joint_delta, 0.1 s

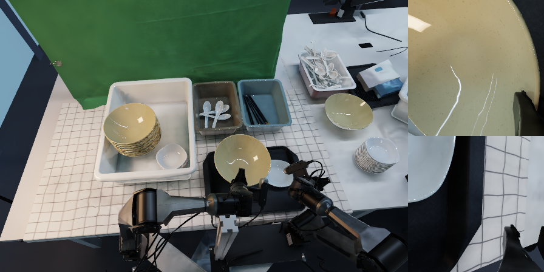R joints 26 51 -16 -45 67 42, 141 -388 108, 29 -58 -76, 5 -79 62, 27. L joints -84 107 -84 37 66 8, 152 -95 148, 54 -12 -83, -80 21 -56, 3. Camera -159 42 990, 54 -3 -84, -7 -100 -2

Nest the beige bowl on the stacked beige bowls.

R500500500500500500501 L506478516505502501497
